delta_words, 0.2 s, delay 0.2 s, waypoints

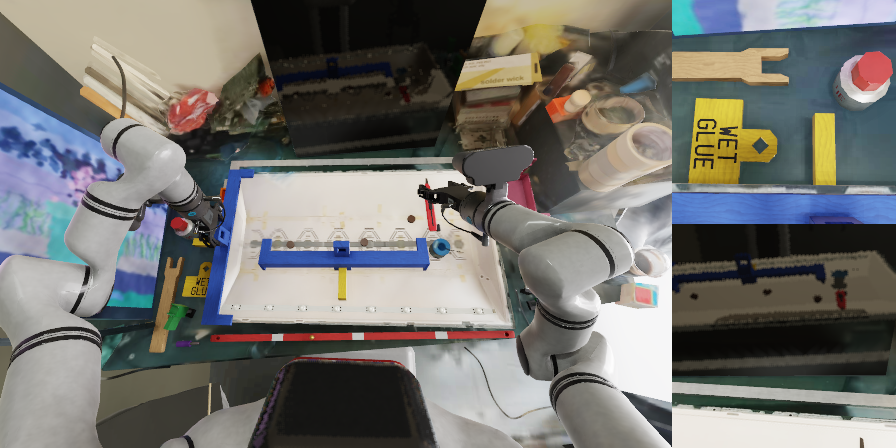R 185 544 279, -15 74 65, 99 8 14, 59. L -323 608 216, -15 99 0, 2 1 100, 55. Camera 750, -6 94 35, 100 6 0

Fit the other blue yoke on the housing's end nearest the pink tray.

R left 108 down 4 near 61 tipnear 19 cw 3 tipright 5 close 1 L right 2 up 16 cw 1 tipright 1 open 1
